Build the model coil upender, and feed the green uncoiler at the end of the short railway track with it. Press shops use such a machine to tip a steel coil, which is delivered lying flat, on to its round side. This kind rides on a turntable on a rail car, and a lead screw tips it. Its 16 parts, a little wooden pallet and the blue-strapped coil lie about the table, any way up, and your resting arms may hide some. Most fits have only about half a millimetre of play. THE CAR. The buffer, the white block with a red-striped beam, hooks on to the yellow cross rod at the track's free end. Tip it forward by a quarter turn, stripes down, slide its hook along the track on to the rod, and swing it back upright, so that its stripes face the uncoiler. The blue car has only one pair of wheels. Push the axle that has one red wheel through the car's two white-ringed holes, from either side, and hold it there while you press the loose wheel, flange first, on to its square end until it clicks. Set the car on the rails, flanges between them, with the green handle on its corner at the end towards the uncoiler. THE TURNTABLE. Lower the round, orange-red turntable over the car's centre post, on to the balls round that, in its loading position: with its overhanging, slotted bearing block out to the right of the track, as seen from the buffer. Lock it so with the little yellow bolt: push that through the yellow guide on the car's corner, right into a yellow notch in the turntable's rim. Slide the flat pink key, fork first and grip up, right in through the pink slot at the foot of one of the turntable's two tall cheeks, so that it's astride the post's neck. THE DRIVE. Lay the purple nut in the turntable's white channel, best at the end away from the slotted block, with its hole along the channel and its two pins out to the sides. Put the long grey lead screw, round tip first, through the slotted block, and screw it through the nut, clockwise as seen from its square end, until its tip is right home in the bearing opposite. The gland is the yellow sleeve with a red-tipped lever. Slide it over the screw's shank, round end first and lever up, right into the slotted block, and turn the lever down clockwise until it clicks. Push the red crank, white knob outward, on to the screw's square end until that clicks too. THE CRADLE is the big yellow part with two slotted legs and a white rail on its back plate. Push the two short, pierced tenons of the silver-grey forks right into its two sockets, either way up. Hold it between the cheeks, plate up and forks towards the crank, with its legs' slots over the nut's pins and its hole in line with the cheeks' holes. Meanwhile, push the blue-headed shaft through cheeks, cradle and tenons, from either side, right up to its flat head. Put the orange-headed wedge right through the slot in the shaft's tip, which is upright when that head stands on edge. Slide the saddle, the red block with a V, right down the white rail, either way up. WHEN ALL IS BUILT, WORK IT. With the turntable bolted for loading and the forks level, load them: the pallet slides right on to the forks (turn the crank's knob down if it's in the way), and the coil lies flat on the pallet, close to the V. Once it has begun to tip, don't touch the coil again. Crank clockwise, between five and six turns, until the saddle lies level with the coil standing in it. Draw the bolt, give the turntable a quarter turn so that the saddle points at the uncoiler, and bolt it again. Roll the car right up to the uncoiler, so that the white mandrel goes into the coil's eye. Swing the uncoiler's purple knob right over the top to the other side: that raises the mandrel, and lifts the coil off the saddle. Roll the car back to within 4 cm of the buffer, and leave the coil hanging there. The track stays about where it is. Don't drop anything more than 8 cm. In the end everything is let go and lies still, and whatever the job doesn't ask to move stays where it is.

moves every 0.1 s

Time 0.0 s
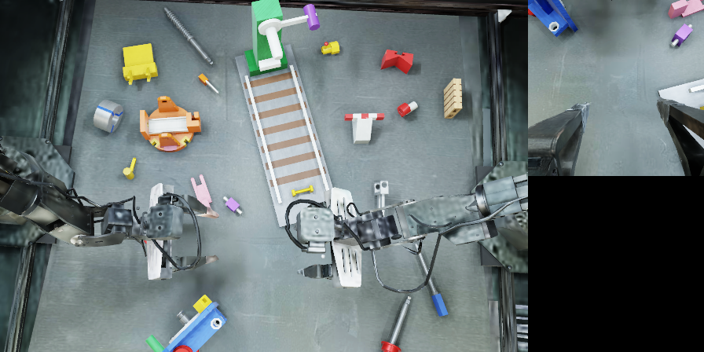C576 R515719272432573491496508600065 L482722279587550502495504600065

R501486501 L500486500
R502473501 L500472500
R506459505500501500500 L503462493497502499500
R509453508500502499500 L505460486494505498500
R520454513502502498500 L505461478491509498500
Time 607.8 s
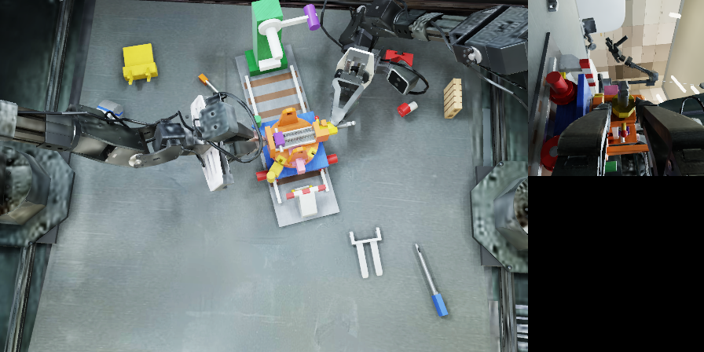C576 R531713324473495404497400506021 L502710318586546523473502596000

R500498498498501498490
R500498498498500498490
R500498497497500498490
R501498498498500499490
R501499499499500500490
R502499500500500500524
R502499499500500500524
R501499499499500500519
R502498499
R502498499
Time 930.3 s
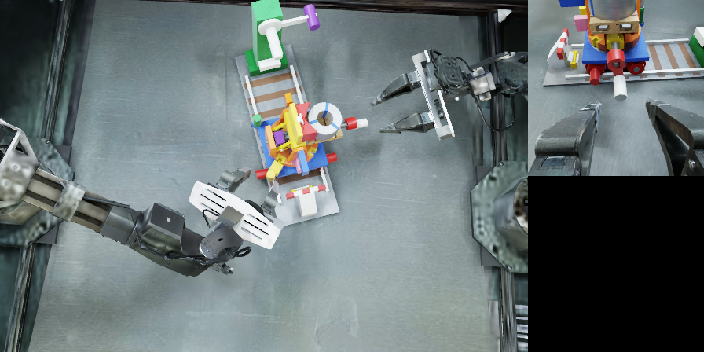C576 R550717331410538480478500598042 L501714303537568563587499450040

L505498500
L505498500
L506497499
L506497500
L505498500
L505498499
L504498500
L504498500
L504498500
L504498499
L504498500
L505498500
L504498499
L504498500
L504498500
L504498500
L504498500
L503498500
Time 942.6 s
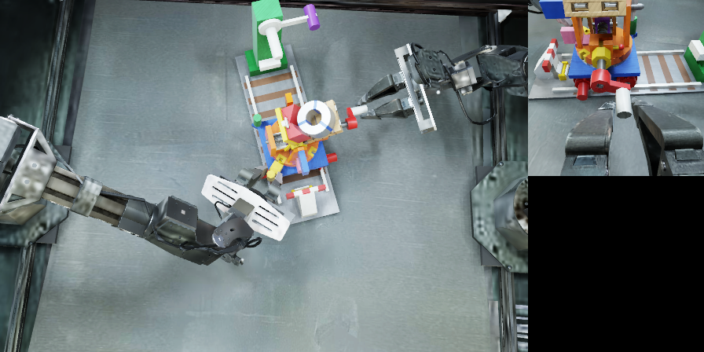C576 R542717334409537480478498597014 L505719307538568562586498449015

R506515484
R506512482
R506507479
R506503479
R506497480
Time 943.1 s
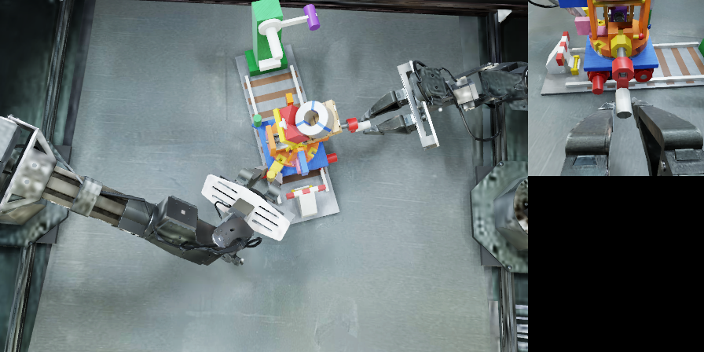C576 R544719327410538480478500598014 L505719307538568562586498449015

R505492482
R504488486
R503487490
R502486494
R502487498
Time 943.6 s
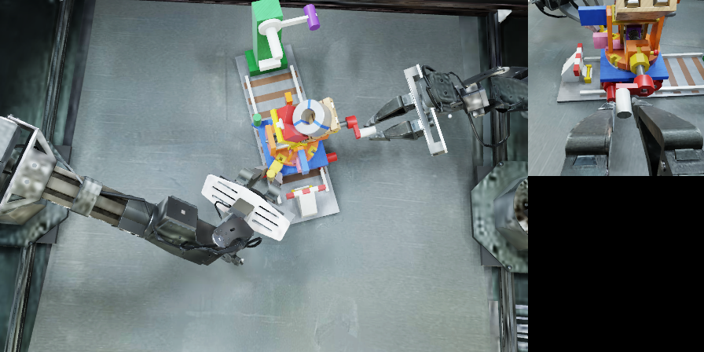C576 R545713323409537480478499597014 L505719307538568562586498449015

R500487502
R499488506
R498491509
R498494510
R499496510
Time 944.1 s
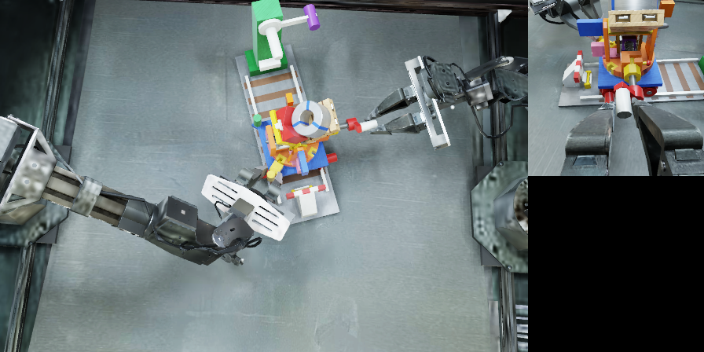C576 R545709325410538479477500597014 L505719307538568562586498449015

R499497509
R498499510
R498499511
R499500509
R500501506
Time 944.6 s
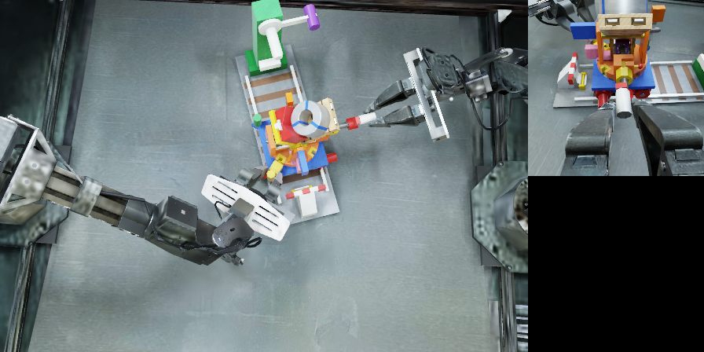C576 R544707327410538479477499597014 L505719307538568562586498449015

R500501505
R500501505
R500501504
R500502504
R500502504
R500501504
R500502504
R500501504
R500501504
R500501504
R500502504
R500502504
R500501503
R500501503
R500500503
R500501503
R500501503
R500501503
R500500503
R500500503
R500501503
R500500503
R501501503
R500501503
R500502505
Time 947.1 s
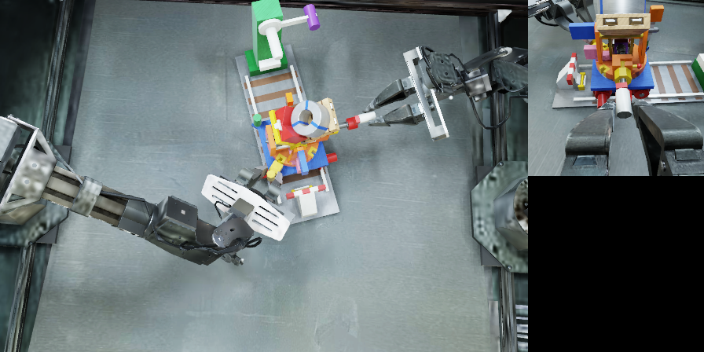C576 R544708328410538479477500597014 L505719307538568562586498449015

R500503508
R499504512
R498507516
R498511515
R498514514
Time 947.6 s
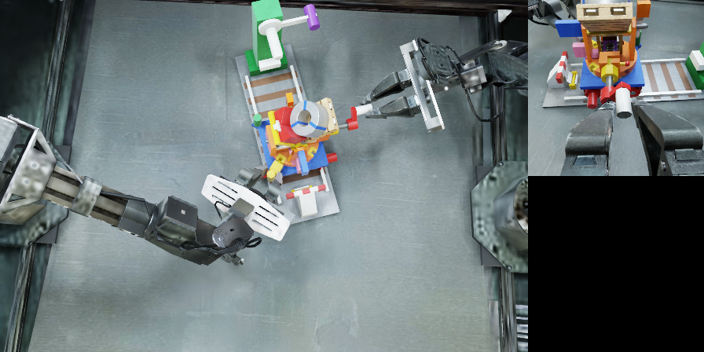C576 R543710332410537479477500597014 L505719307538568562586498449015

R499518509
R500518506
R501519501
R502519497
R504518493
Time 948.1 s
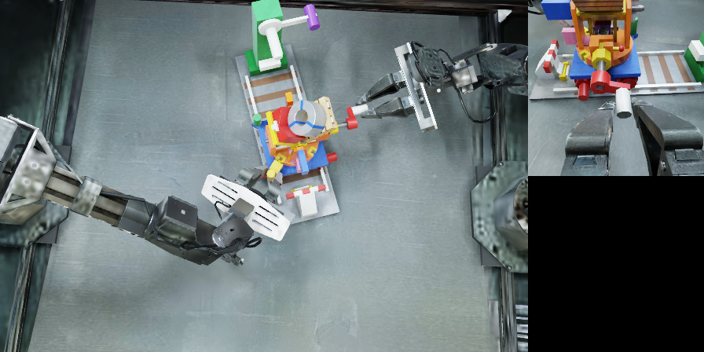C576 R543716334409537479477499597014 L505719307538568562586498449015

R505517488
R505513484
R506511481
R506506479
R505502478
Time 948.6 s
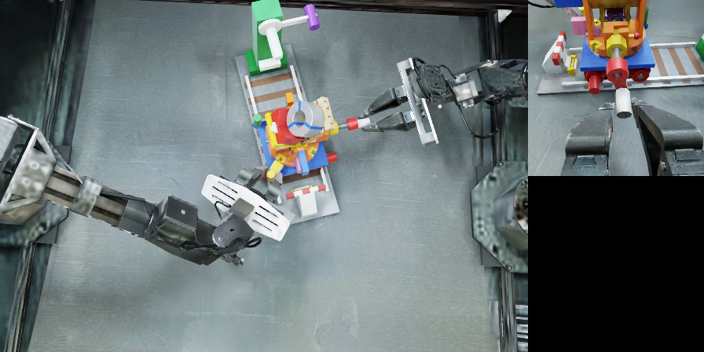C576 R544720329409537480479500598014 L505719307538568562586498449015

R505497480
R505493481
R504489485
R504486487
R502485493
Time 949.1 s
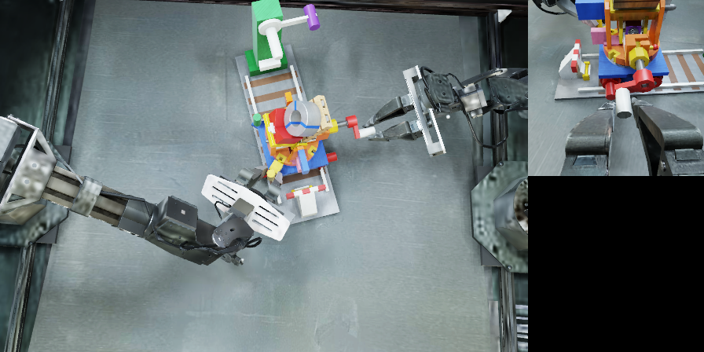C576 R545715324409537480478499598014 L505719307538568562586498449015

R502486496
R501487500
R499487504
R498489509
R497491513
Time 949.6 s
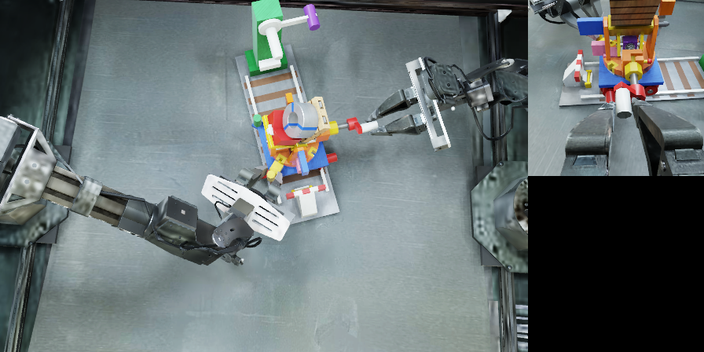C576 R545709325410538479478500597014 L505719307538568562586498449015

R497494515
R496498517
R497503517
R497506517
R497511514
